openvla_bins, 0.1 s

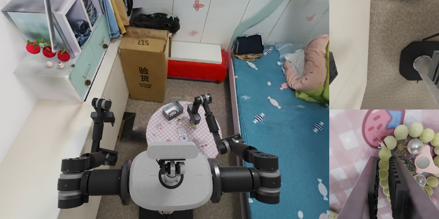R 215 89 1440, -1 52 85, 36 80 -48, 9. L -425 110 1336, -2 54 84, 100 0 2, 80. Camera 1293, 1 -52 -85

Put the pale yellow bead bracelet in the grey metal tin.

128 127 123 128 128 128 0 128 128 128 128 128 128 255
